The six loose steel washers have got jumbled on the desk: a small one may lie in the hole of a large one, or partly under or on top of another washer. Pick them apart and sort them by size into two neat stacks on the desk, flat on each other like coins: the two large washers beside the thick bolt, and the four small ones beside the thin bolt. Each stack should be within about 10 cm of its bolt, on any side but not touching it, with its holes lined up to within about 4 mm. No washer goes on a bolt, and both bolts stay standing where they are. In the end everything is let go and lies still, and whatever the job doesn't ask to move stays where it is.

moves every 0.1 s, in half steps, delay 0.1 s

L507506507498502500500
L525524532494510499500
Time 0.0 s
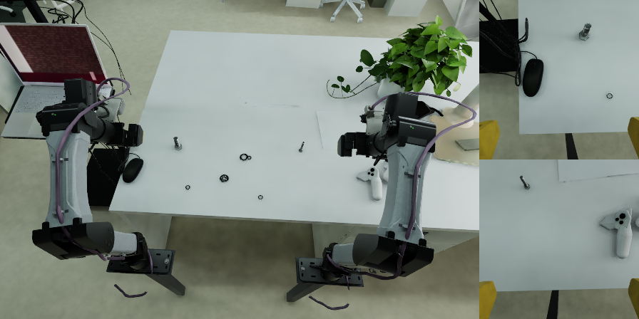C556 R589658364504588547600499494094 L413656375504587550600500493094

L556552561486518499500
L597588589478528500500
L635620601472536501500
L668646593470540505500
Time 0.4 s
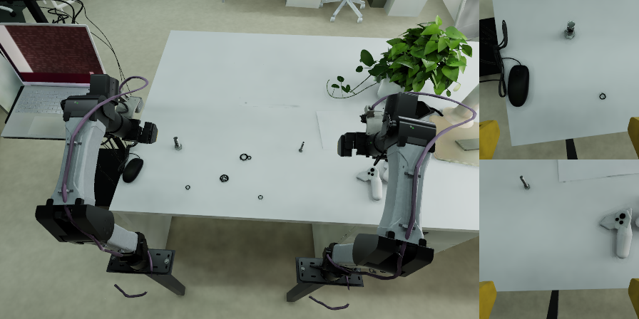C556 R589658364504588547600499494094 L421662382508590543599499483094

L694668571471542509500
L709680537473542513500
L707686503475540515500
L688678473480536516500
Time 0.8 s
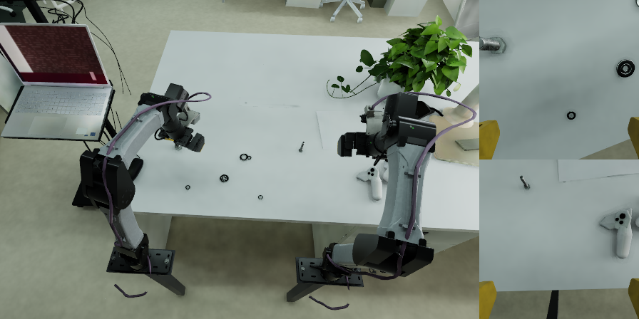C556 R589658364504588547600499494094 L458694394513597519588497453094

L656662454484530518500
L614630450489522515500
L567586465495510511500
L526544483499502506500
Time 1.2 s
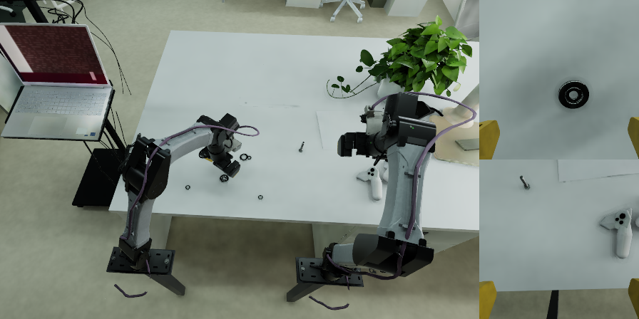C556 R589658364504588547600499494094 L483718387509599507577498436094

L498516502501494506500
L488510503499494506500
L488510497497496506500
L487510495495496507500
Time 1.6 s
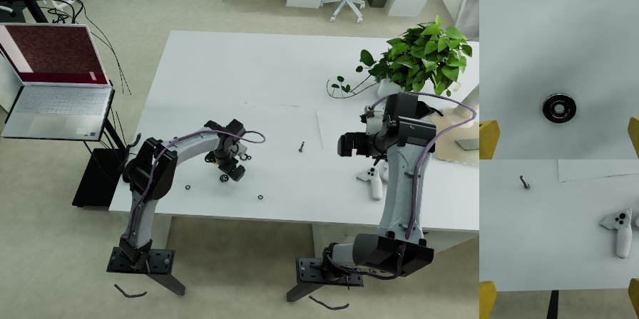C556 R589658364504588547600499494094 L488722385508599508575499434094

L487510495495496507500
L487510495494496505500
L490506497496498504500
L492500497
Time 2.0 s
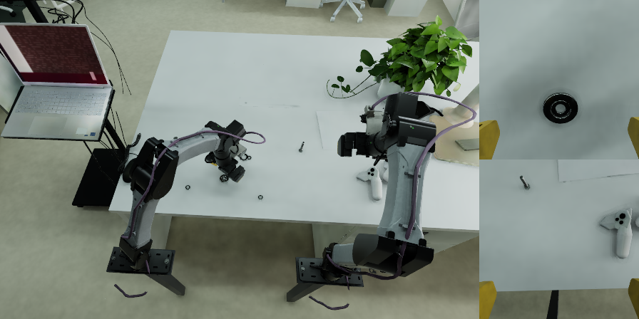C556 R589658364504588547600499494094 L487723385507600507576500435094

L494498499
hold
hold
hold
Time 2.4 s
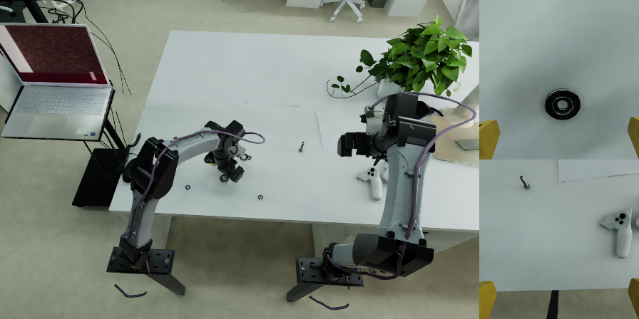C556 R589658364504588547600499494094 L486723385505600506576500435094

hold
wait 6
L500518498496500502460
L497534494492500505460
L495546492491500507475
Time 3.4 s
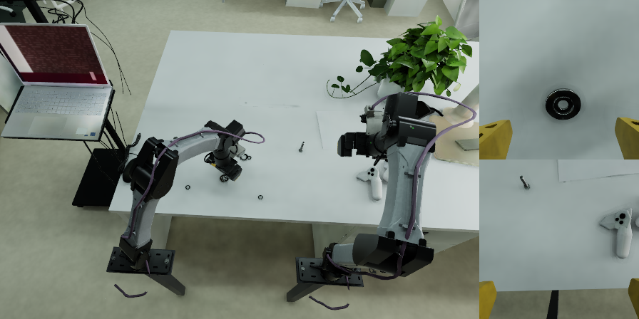C556 R589658364504588547600499494094 L486724385505600506576500436065

L495538492493500507495
L498520496
L498516496496500502500
L498522496
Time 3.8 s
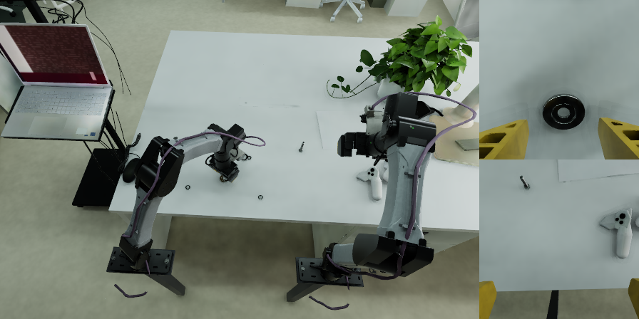C556 R589658364504588547600499494094 L486728384502600502576500436051

L497528494494500505500
L495530494494500505500
L495528494494500505500
L497524494494500503500
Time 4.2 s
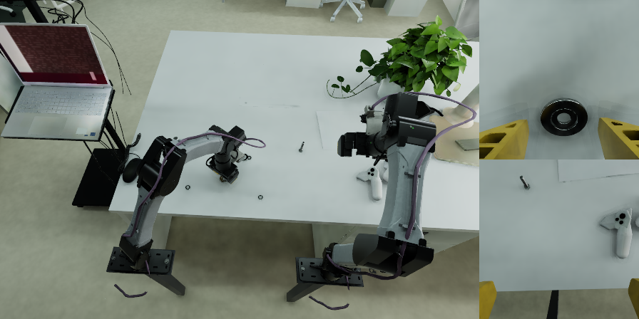C556 R589658364504588547600499494094 L485731383500600500576500436051

L497522494494500503500
L497520494
L498516496
L500512496
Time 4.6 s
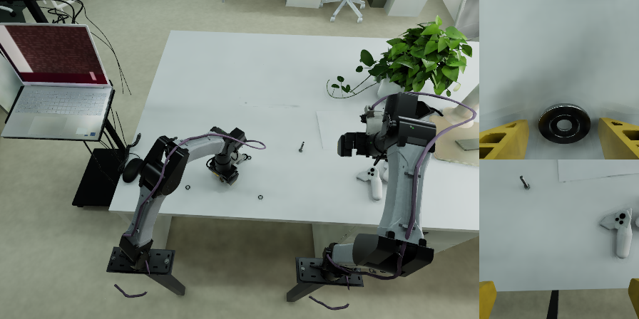C556 R589658364504588547600499494094 L485734383499600499576500436051

L500512496
L500512496
L500512496
L500512496
L500512496
L498512496
L498512496
L498510498
L498510498
L498510498
L498510498
L498510498498500502480
L498510498498500502480
L498510496498500502489
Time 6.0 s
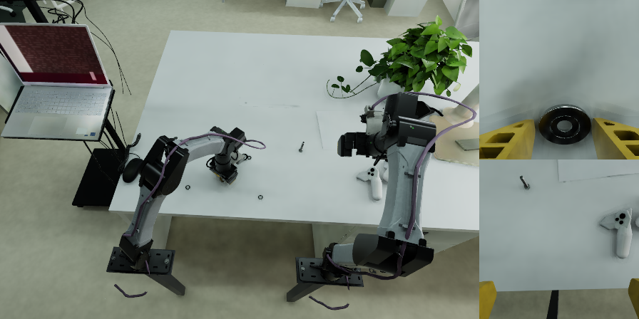C556 R589658364504588547600499494094 L485734383499600499577500436039

L496510496498500502494
L498510496498500502494
L498510496498500502494
L500492498502500500504
L502476502506500495500
L507458505509500493500
L509442509513500489500
L509442509513500489500
L509442509513500491500
L509442509511500491500
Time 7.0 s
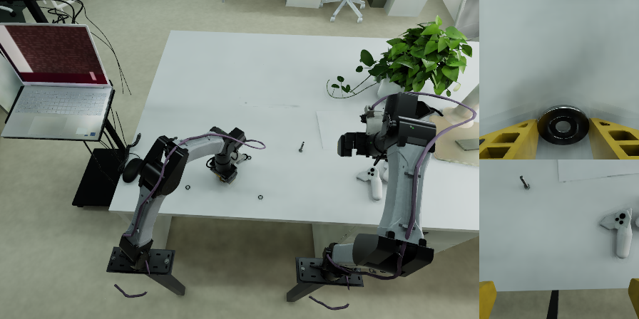C556 R589658364504588547600499494094 L485734383500600499577500436036

L509444509511500491500
L509442509511500491500
L509442509511500491500
L509446507511500491500
L507456505507500493500
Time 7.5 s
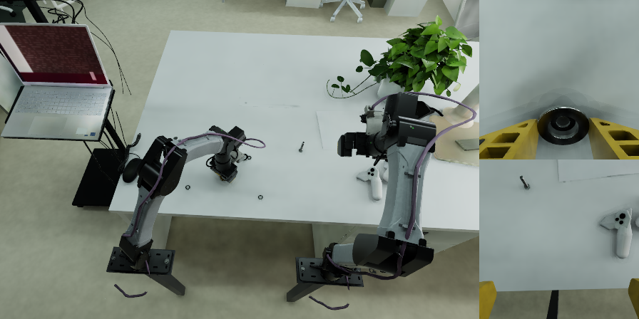C556 R589658364504588547600499494094 L486731384502600501577500436036

L502476502
L500494498
L498504496
hold
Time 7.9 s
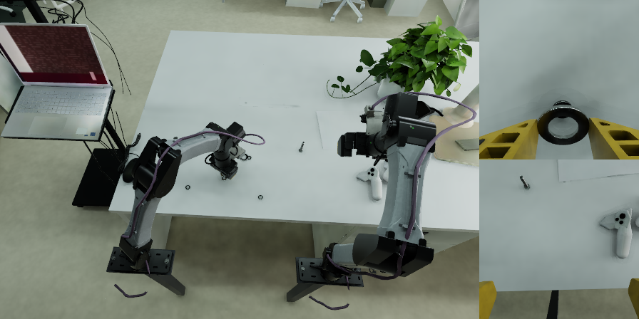C556 R589658364504588547600499494094 L486726385504600505577500436036

hold
hold
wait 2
L492502517500496502500
L464504560498482502500
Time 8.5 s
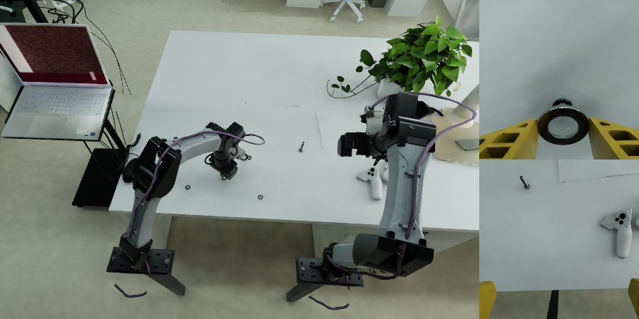C556 R589658364504588547600499494094 L486726384504600504577500436036

L421510611494466505500
L370524648489452507500
L332538644483446510500
L334542603479454510500
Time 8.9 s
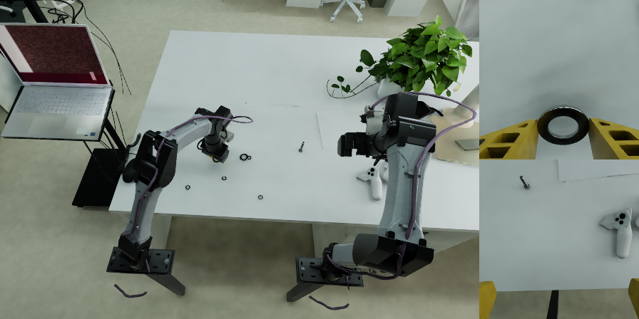C556 R589658364504588547600499494094 L474725405504600506588500452036

L379534553479470508500
L443526508482488506500
L492520483486500505500
L512518477490506503500
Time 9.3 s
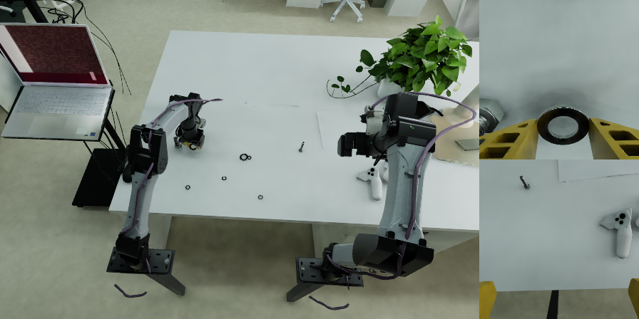C556 R589658364504588547600499494094 L452727418500600501596500471036

L510518483492504503500
L507518489494504503500
L505518489494502503500
L505518491494502503500
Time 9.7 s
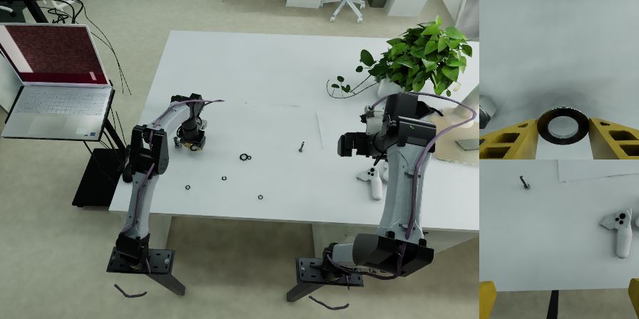C556 R589658364504588547600499494094 L453727417500600500595500470036

L505516491
L501512494
hold
hold
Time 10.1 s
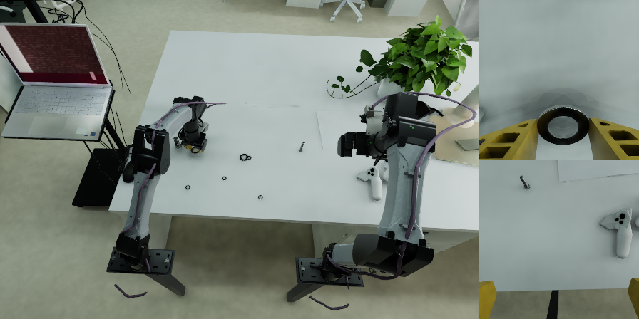C556 R589658364504588547600499494094 L454730415499600497595500469036

hold
L502506500
L506516499
L506522499
L506528499
L504526502
L502524502
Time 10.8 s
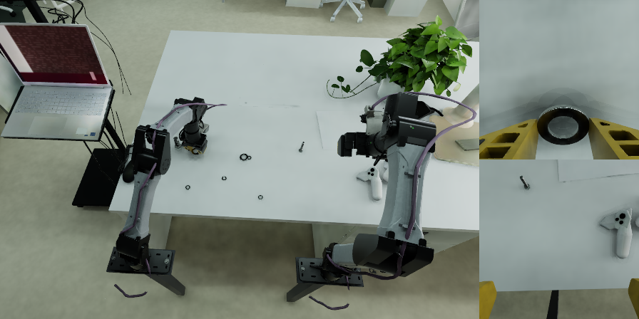C556 R589658364504588547600499494094 L454731415499600496595500469036

L502518504
L502512504
L502510504
L502508504
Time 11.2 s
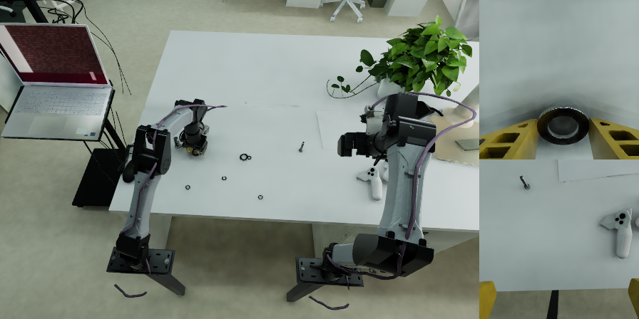C556 R589658364504588547600499494094 L454733415499600496595500469036

L502508502502500498514
L502508502502500498506
L502508500
L500504502
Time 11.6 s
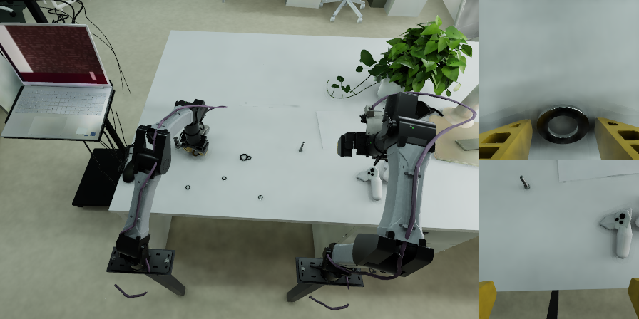C556 R589658364504588547600499494094 L455734415499600497595500469044

L500504500
L500504500
L500504500
L500490500
L500476500
L500460502500500500509
L500444500500500500509
L500448502502500500505
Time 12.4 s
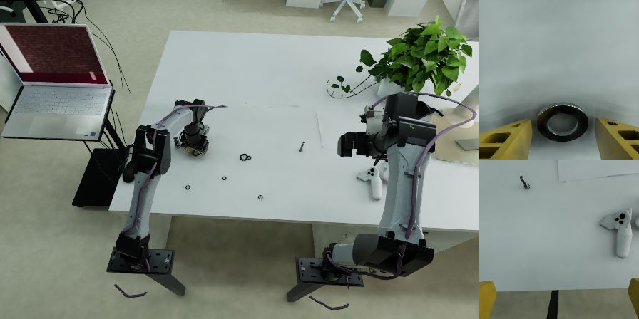C556 R589658364504588547600499494094 L455732415499600497595500469048

L500464498
L497474494
L500474496
L500474500
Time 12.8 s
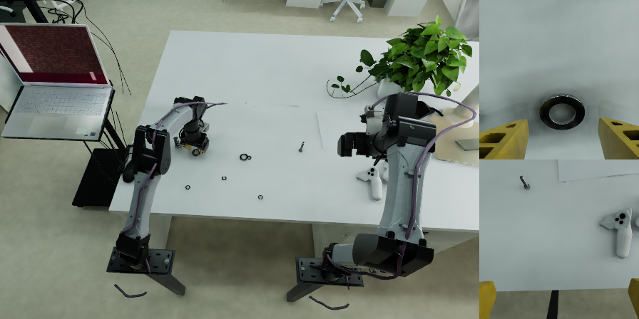C556 R589658364504588547600499494094 L455730415499600497595500469051

L500474500
L500476502
L502478504
L502482504
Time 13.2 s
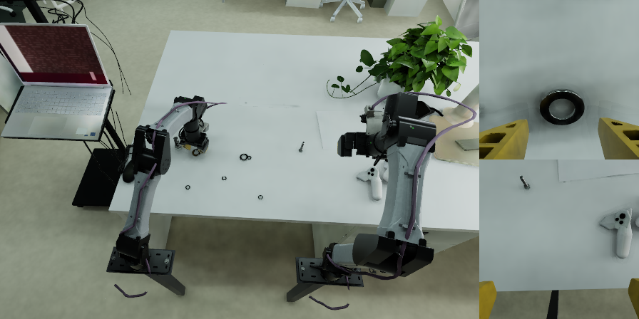C556 R589658364504588547600499494094 L455729415499600496595500469051

L502482504
L502486504
L500488504
L500492504
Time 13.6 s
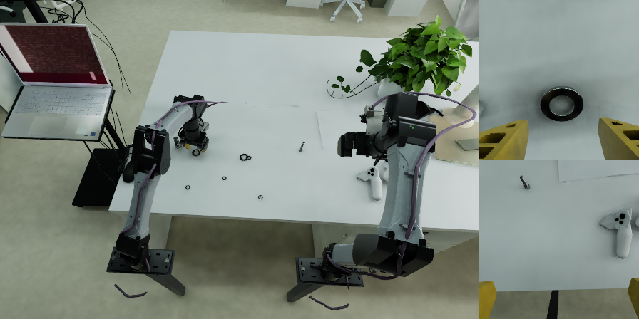C556 R589658364504588547600499494094 L455728415499600496595500469051

L500496502
hold
hold
hold
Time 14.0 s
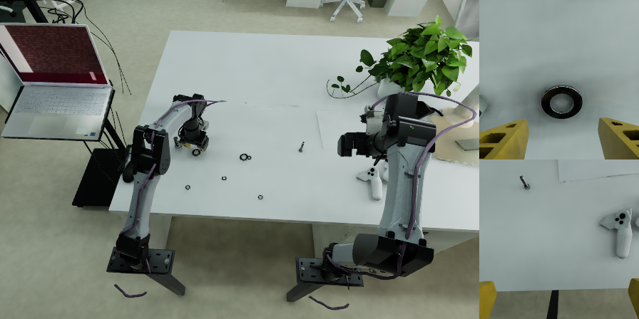C556 R589658364504588547600499494094 L455727415499600497595500469051

hold
L522502502502510498500
L579502504511536491500
L657502504522572482500
L729502495531606473500
L763498479539622466500
L746500471537616466500
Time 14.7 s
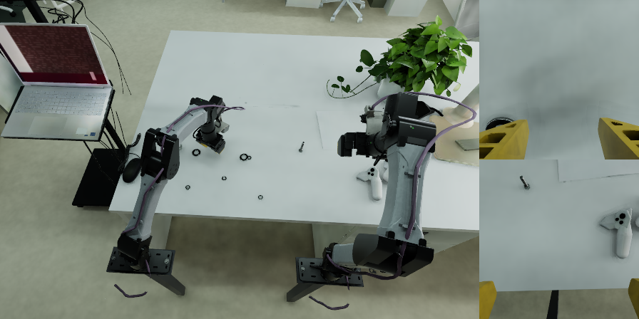C556 R589658364504588547600499494094 L478725413507600507578498438051

L672512476528588475500
L588518499516552484500
L524526522509522493500
L499532526504508498500
